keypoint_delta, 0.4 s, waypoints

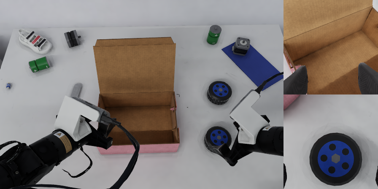R 208 623 223, -35 86 37, 72 0 69, 87. L -108 563 250, 47 59 66, 86 -15 -49, 50. Camera 706, -2 87 49, 100 2 0

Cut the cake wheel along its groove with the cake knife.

R500502500499501497505500503 L412568531426497565421481517
